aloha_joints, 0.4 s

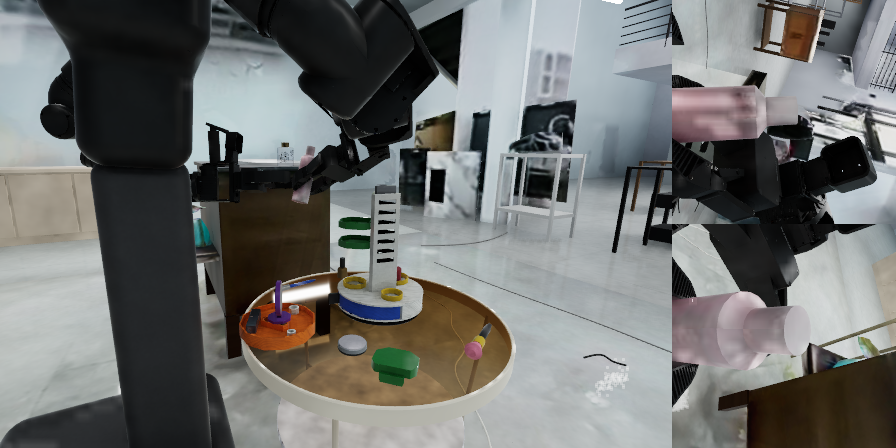R joints -46 -28 66 -97 -32 35 61, 308 103 289, -42 75 -50, 90 29 -32, 38. L joints 42 20 -12 -113 18 -25 -17, 304 105 307, 85 -52 4, -52 -83 21, 94. Camera -2 -698 377, 44 87 -21, 89 -45 1
[0.728, 0.348, -0.210, -1.978, 0.311, -0.439, -0.292, 1.00, -0.801, -0.482, 1.151, -1.696, -0.559, 0.607, 1.057, 0.41]

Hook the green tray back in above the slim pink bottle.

[0.515, 0.295, -0.311, -1.705, 0.209, -0.546, -0.274, 1.00, -0.802, -0.481, 1.152, -1.692, -0.559, 0.603, 1.061, 0.28]
